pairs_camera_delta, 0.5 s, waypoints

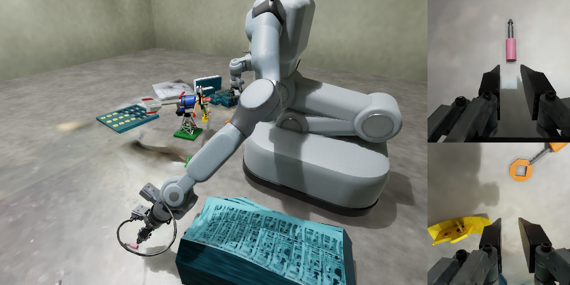R 149 -291 1663, -1 72 69, -94 23 -26, 18. L -260 344 776, -53 69 50, 32 -38 87, 20. Camera 770, 1 -84 -54

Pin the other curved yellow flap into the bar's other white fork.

R: position x=+5 y=+25 z=+33 rotation rx=+26.4 ry=-4.8 rz=-21.1 grip=-1 | L: position x=+0 y=+0 z=+0 grip=+1
